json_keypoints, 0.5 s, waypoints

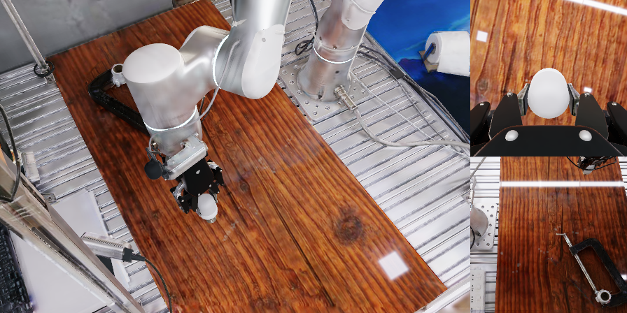R 524 240 109, -6 25 -97, 97 25 0, 46. Camera 644 588 1015, -24 -42 -88, -89 46 2
{"arm": {"points": [531.4, 210.0, 224.8, 492.5, 232.3, 108.8, 556.2, 248.4, 109.1]}}

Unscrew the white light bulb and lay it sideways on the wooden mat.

{"arm": {"points": [540.6, 173.0, 178.7, 499.7, 233.8, 80.4, 548.5, 245.9, 80.4]}}
